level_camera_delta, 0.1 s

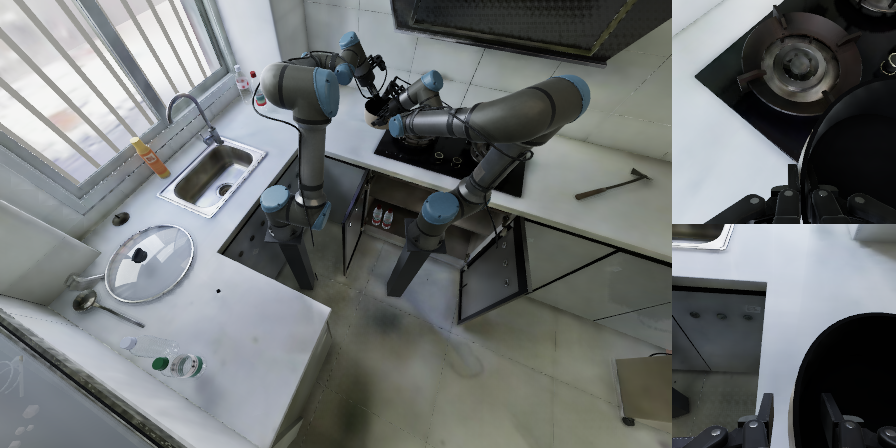R 161 754 1009, -58 74 33, 41 -8 91, 40. L 184 750 1155, 50 86 6, 26 -9 -96, 7. Camera 977, -2 85 52, 100 3 0

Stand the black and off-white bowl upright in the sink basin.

R500500500500500500501 L499500500500500500493
